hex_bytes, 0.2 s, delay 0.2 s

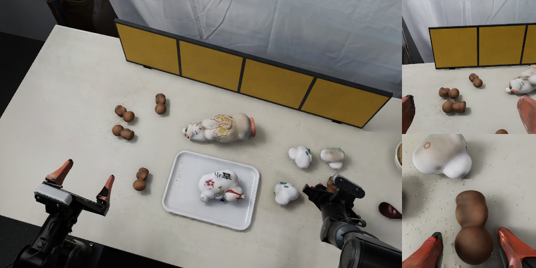R 368 960 272, 26 73 63, 85 13 -50, 56. L -268 784 271, 34 13 93, 94 5 -35, 100. Camera 985, 0 90 43, 100 0 0

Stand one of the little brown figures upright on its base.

800800800800800800900800800800800800800000
